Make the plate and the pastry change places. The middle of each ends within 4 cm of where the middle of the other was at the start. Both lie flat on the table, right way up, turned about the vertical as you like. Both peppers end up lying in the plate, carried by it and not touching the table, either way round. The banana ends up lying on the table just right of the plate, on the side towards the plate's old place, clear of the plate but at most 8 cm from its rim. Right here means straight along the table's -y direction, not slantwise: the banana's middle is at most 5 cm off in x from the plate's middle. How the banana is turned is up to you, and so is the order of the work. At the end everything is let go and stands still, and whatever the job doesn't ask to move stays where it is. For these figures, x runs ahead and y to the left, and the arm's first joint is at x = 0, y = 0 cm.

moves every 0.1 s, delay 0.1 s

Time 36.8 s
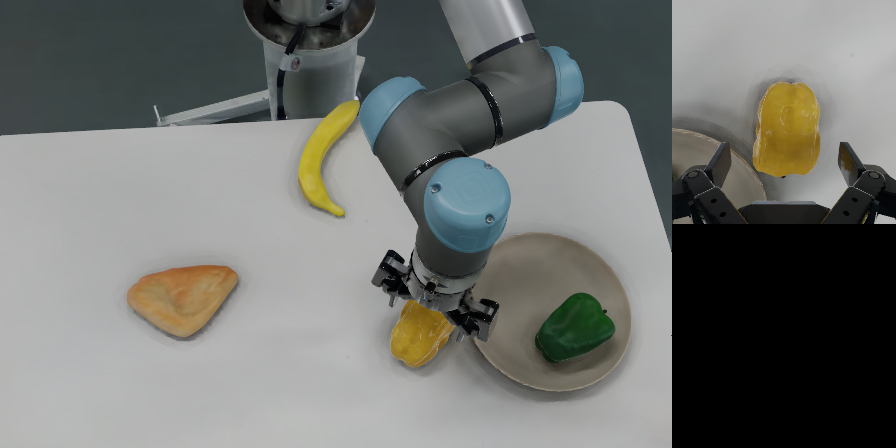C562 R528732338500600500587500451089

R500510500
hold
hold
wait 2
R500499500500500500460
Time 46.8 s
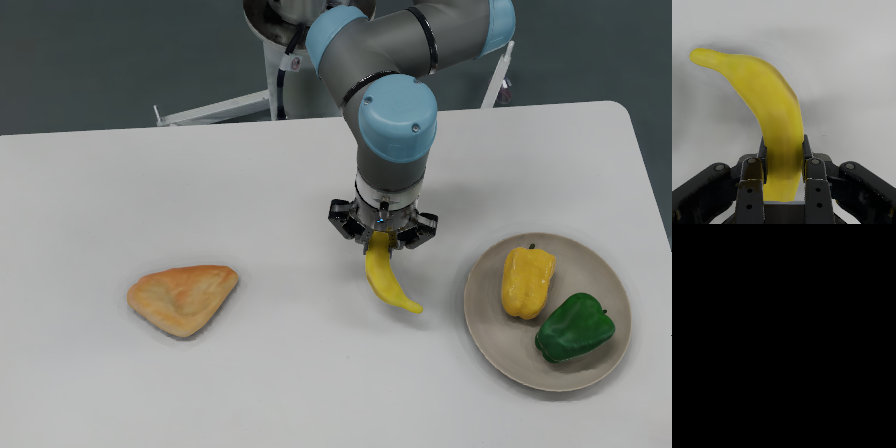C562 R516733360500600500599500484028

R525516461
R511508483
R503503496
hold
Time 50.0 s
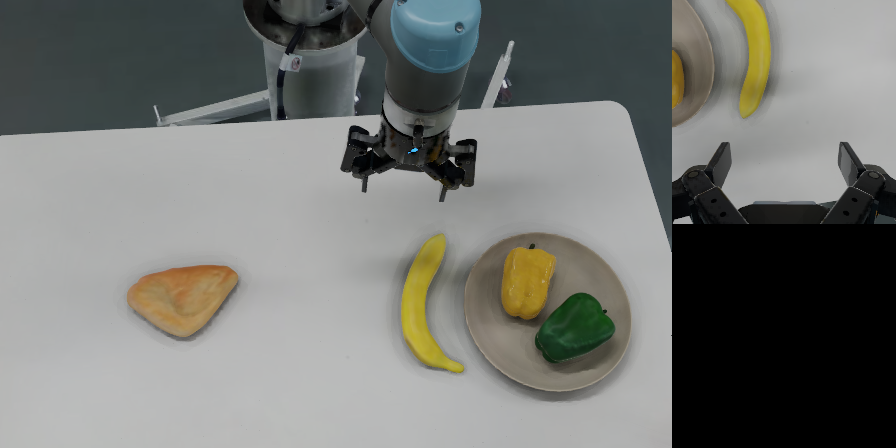C562 R520704369500600500599500487089

hold
hold
hold
hold
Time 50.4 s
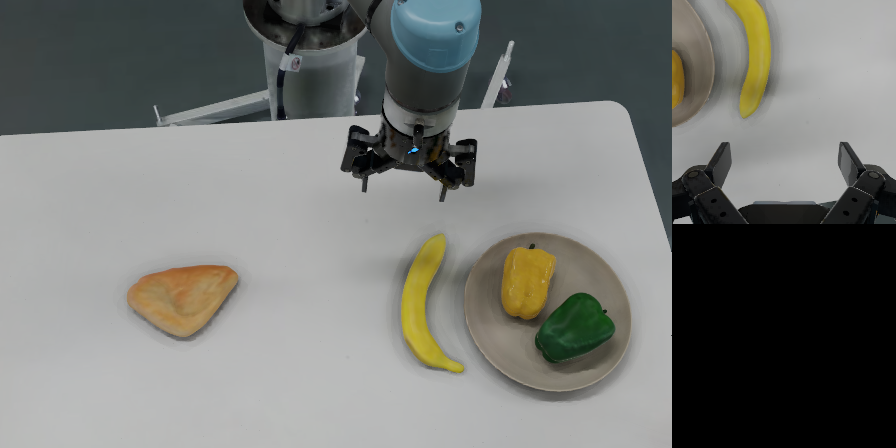C562 R520704369500600500599500487089

hold
hold
hold
hold
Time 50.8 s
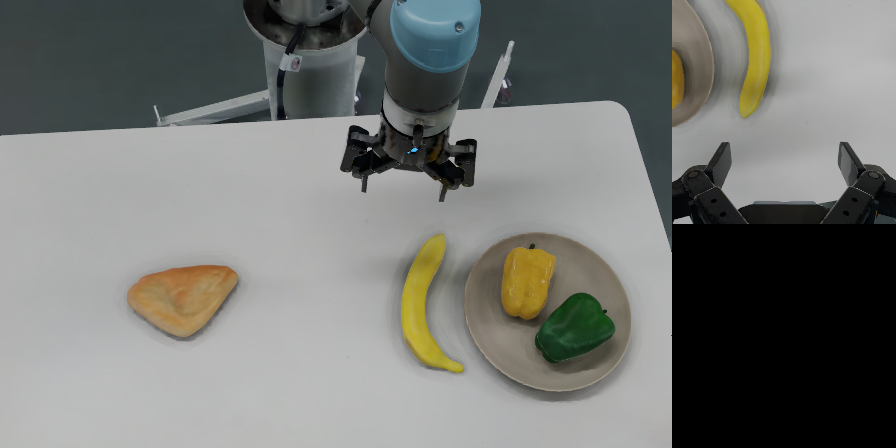C562 R519704369500600500599500487089

hold
hold
hold
hold
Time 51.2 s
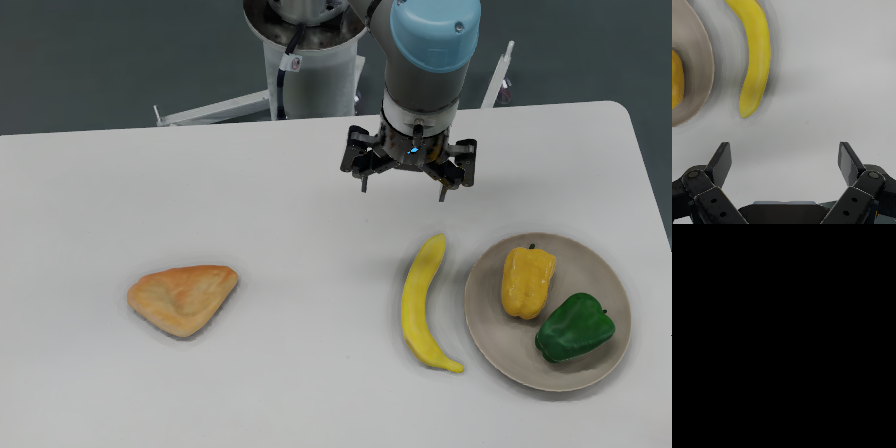C562 R519704369500600500599500487089

done
